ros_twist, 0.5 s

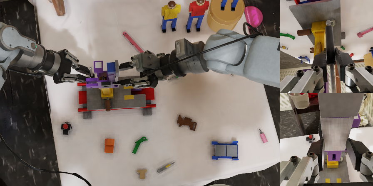R 438 10 223, 18 83 -53, 98 -21 0, 34. L 479 77 139, -24 -64 -73, 95 -31 -4, 13. Camera 107 33 1359, 23 -6 -97, -25 -97 0

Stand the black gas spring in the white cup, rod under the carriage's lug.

right_twist: {linear: {x: 0.001, y: 0.000, z: 0.000}, angular: {x: 0.00, y: 0.00, z: 0.00}}
right_gripper: {position: 0.000}
left_twist: {linear: {x: -0.010, y: -0.032, z: -0.013}, angular: {x: -0.05, y: -0.02, z: -0.45}}
left_gripper: {position: 0.000}
